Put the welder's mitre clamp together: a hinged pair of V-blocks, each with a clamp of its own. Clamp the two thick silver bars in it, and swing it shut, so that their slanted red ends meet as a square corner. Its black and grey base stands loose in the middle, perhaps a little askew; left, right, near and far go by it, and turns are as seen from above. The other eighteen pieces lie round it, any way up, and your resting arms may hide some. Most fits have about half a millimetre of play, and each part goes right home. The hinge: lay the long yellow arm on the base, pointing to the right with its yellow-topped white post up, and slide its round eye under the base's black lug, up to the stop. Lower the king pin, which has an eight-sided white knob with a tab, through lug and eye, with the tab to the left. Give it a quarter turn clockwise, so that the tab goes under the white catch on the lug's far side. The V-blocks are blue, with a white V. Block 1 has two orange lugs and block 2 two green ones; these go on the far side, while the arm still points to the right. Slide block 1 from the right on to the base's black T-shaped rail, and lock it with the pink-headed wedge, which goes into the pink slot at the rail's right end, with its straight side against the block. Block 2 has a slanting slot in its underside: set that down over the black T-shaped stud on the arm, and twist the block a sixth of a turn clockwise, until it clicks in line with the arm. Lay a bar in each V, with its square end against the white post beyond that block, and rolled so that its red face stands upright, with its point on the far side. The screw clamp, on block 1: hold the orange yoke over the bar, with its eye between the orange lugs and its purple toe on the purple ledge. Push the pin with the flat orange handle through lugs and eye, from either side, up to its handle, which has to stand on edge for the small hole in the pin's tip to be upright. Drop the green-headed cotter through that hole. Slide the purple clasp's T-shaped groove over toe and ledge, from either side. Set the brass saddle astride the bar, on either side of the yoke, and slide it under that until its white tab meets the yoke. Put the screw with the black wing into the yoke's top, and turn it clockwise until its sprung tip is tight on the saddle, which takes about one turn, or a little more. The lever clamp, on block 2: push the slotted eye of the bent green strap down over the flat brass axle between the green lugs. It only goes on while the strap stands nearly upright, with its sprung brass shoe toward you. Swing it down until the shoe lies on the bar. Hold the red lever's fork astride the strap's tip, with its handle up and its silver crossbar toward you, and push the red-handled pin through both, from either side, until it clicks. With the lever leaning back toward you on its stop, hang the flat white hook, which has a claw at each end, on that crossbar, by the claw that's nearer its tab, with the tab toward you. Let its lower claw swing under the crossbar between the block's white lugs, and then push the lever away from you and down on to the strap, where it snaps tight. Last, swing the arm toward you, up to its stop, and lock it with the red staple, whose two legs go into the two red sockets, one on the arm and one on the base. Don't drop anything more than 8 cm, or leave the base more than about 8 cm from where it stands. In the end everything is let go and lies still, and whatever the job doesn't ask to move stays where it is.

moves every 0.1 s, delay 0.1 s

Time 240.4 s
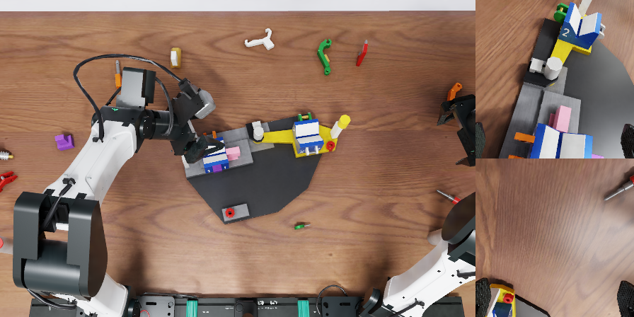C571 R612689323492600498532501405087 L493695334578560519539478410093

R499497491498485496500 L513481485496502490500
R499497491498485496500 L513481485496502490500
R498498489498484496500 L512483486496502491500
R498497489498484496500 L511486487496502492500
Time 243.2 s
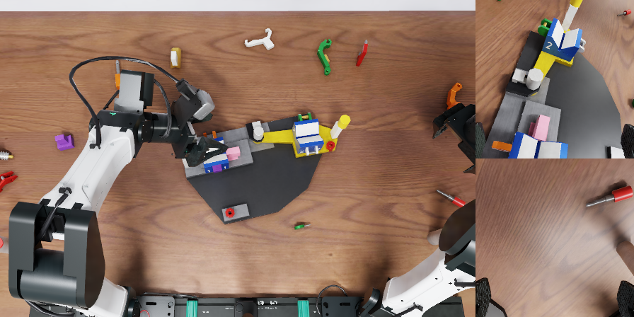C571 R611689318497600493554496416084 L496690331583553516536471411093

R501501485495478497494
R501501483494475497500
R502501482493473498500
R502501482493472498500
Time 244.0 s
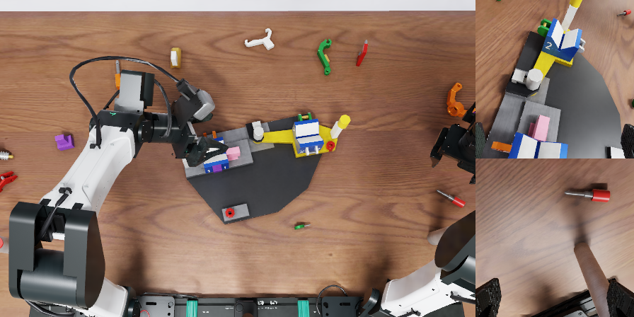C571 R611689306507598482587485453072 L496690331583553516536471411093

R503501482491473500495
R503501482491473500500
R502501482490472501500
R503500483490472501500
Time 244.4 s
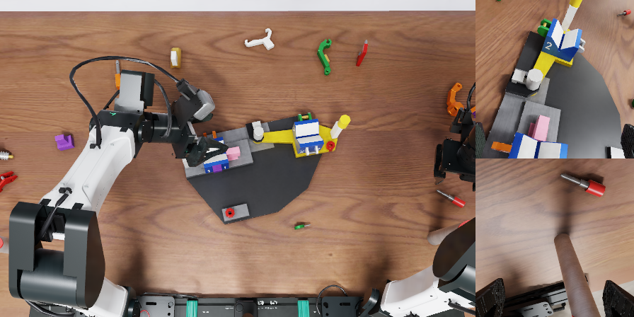C571 R612689301512596476596482479067 L496690331583553516536471411093

R503500483489473501495
R502500482489473502495
R502500482489473502494
R502500482488473503500
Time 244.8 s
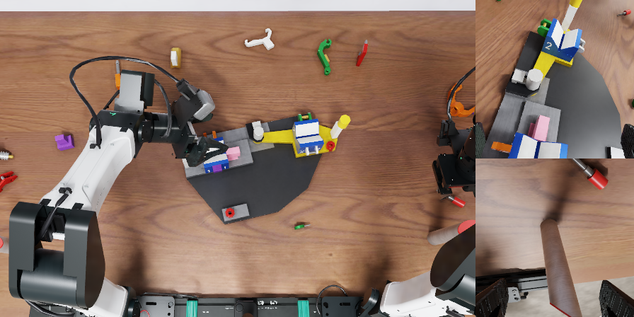C571 R612689295518594471598483507061 L496690331583553516536471411093

R503500483488473503500
R503501483487474503500
R503500484488475503500
R503500486489478503500
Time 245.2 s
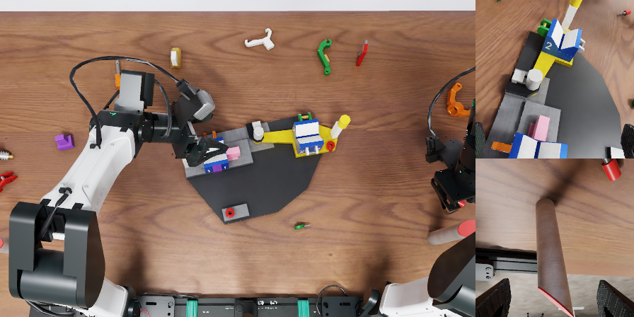C571 R612689290524591466593489534060 L496690331583553516536471411093

R502500490491483503500
R502500491492485503500
R501501491492486503500
R501501493493490502500
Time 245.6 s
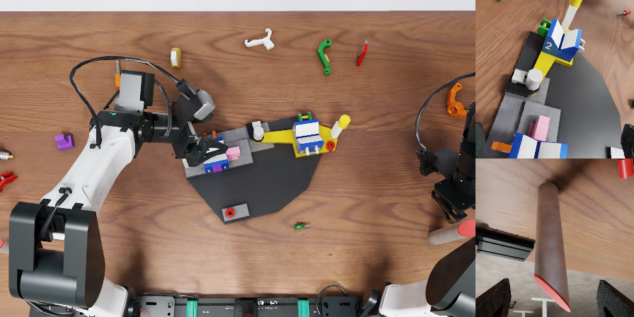C571 R613688286527589463587494549060 L496690331583553516536471411093

R501501494494491502500
R501501494494492502500
R501501493494492502500
R501501494495492502500
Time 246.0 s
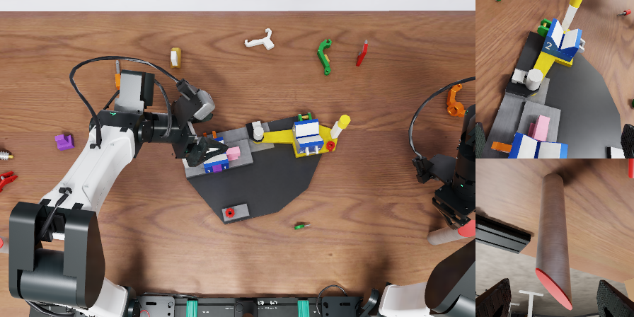C571 R613688285529588462582498557060 L496690331583553516536471411093

R500501495496495501500
R500501498497497501500
hold
hold
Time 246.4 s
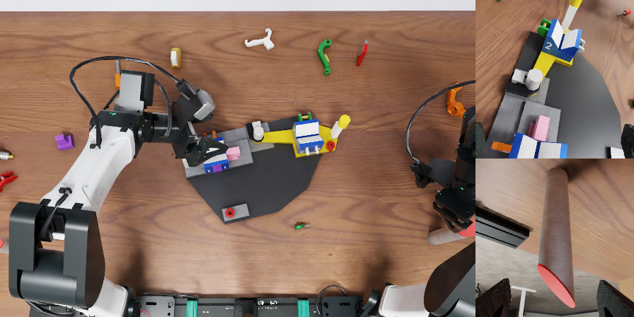C571 R613688284530587461580499560060 L496690331583553516536471411093

hold
hold
hold
hold
hold
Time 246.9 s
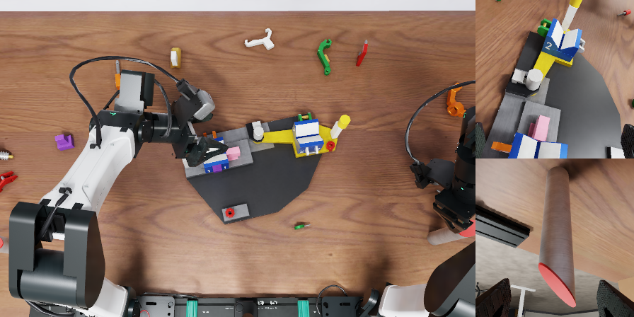C571 R613688284530587460580500561060 L496690331583553516536471411093

hold
hold
hold
hold
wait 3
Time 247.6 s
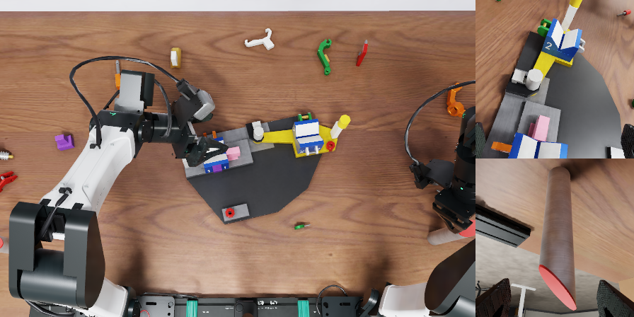C571 R613689284530587460580501561060 L496690331583553516536471411093

hold
R501501499500495500500
R503502498501490500500
R504507496501490500500
R504509492501493500500
R505509491501497499500
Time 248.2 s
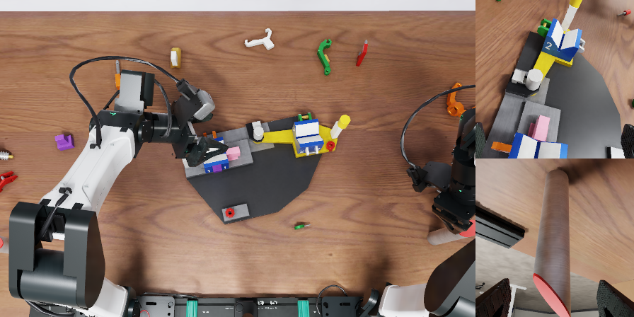C571 R614692284532587462574502567060 L496690331583553516536471411093

R505508491
R505505492
R505504492
R505503493
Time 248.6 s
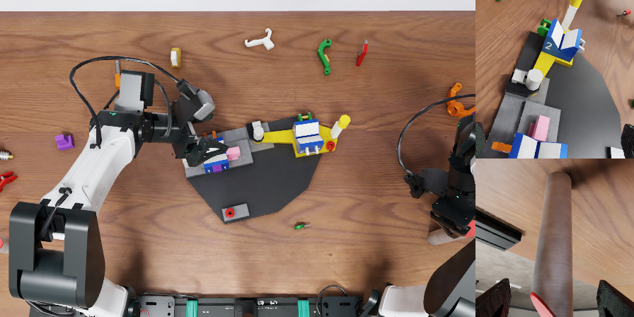C571 R615695283533586462573503569060 L496690331583553516536471411093

R505504492
R504503493
R504503493
R504502494
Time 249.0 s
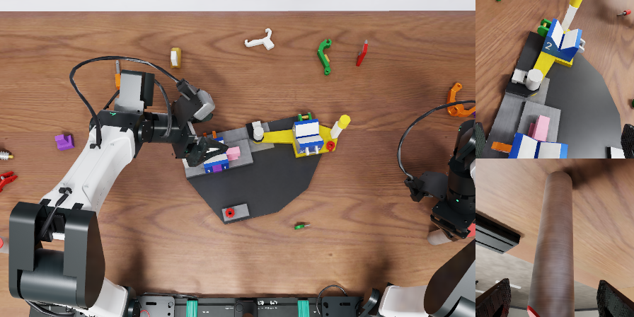C571 R616697281533586461573503569060 L496690331583553516536471411093

R504500494
R503498495
R502498496503501499500
R502498497503501499500
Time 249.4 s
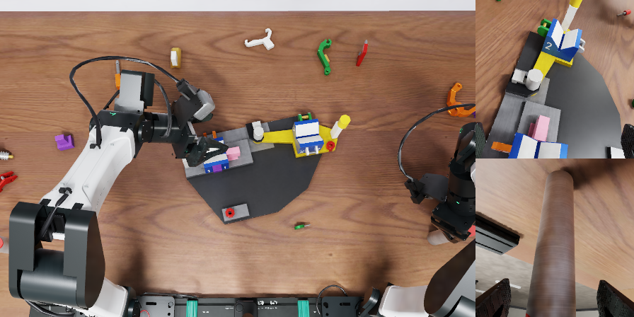C571 R616698281533586461572503569060 L496690331583553516536471411093

R502497496503501499500
R502497496503502499500
R502497497503502498500
R501497497503502498500
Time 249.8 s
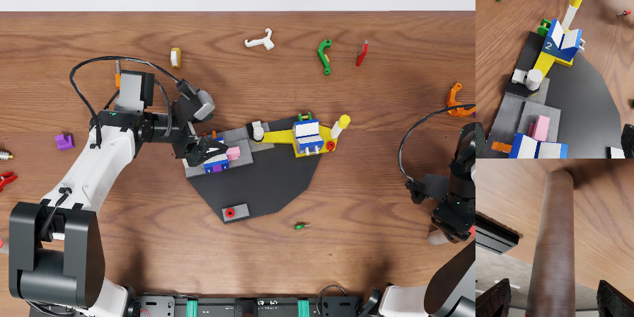C571 R617698281533586461572504569060 L496690331583553516536471411093

R501498497503502498500
R501498497503502498500
R501497497503502498500
R501497497503502498500
R501497497503502498500
R501497497503502498500
R501497497503502498500
R501498498503501499500
R502499498
R501500499
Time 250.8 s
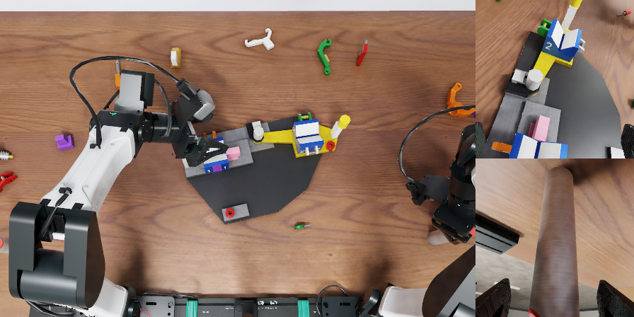C571 R617697280533587463573501569060 L496690331583553516536471411093

hold
hold
hold
R500501500500501500460
R500501499500501500460
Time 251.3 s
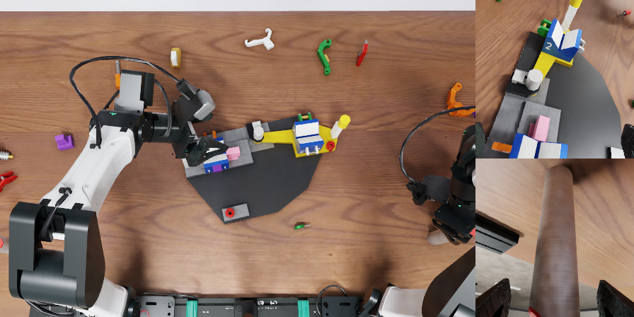C571 R617697280533587463573501568039 L496690331583553516536471411093

R500501499500501500461
R500501500500500500471
R500501500500500500471
R500501499500500500471
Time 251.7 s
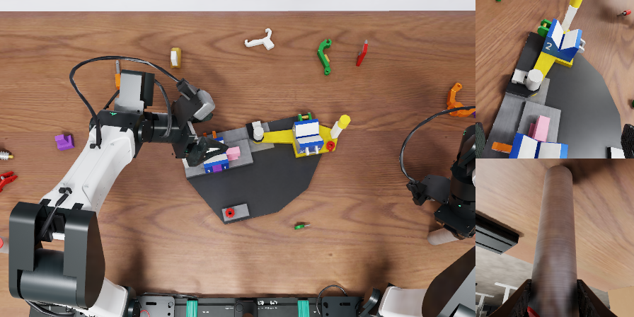C571 R617697280534587463573501568030 L496690331583553516536471411093

R500493499 L495501498
R500485499 L490503496500498500500
R499472504501500501490 L485504494
R498459510503500501490 L482506490499497500500
R493466527509497503490 L484507490498497500500
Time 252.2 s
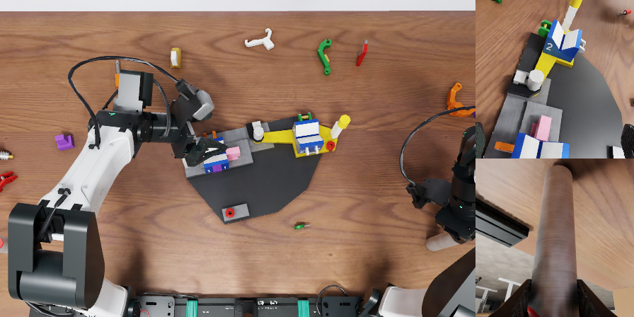C571 R615692278531586459573506568030 L494689331583553518536474411093

R484481537512494507490 L489507490497498500500
R476492540511493511490 L493507491497499499500
R468496539509491516490 L493507491497498499500
R465498539507490519490 L493507492496498500500
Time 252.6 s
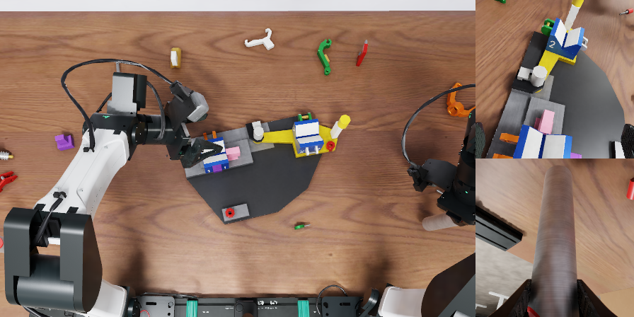C571 R611687288526592471569503572030 L493690330583553518536474411093

R469500532505491517490 L494506493497498500500
R466499531505490519490 L494505494497498500500
R462498530505488521490 L494505494497498500500
R470498525505490517490 L494505494497498500500
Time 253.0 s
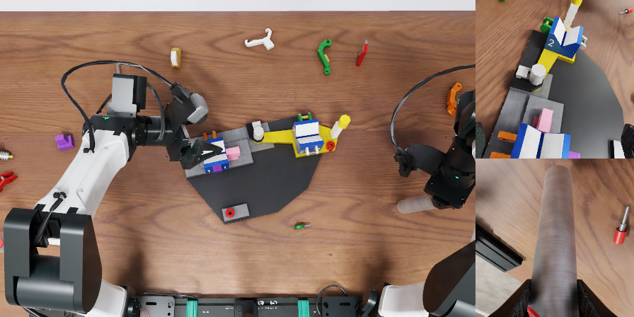C571 R602688295514596476561511579030 L493690330583553518536474411093

R466498525505489519490 L494505494497498500500
R463497525505488521490 L494505494497498500500
R457496528506485524490 L494505495497498500500
R453496528507484526490 L496504496
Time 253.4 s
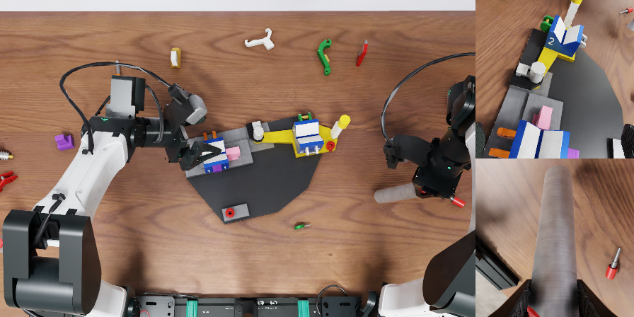C571 R593689301500598480550518585030 L492691329583553519537473411093

R452495527507484527490 L498502497
R451494527508484528490 L499502497
R451494528509485529490 L499502498
R450494528510485529490 L499502498
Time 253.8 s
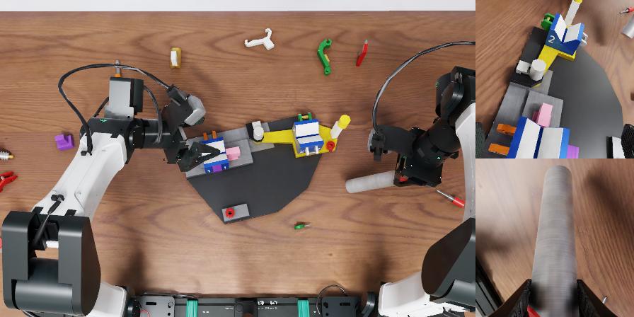C571 R582689307481597483532522592030 L491691329583553519538473411093

R448494530512485529490 L499502498
R447494532514485529490 L499502498
R446494534515486529490 L499502498
R445493534515487529490 L499502498
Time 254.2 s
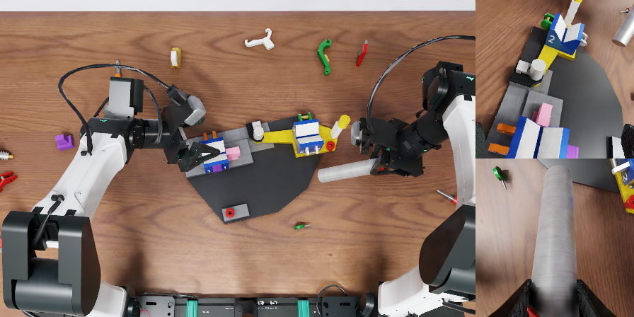C571 R570691314463592489514518597030 L491691329583553519538473411093

R456492526511491524490 L499501498
R455492525511491523490
R452493527512491523490
R454494524511492522490
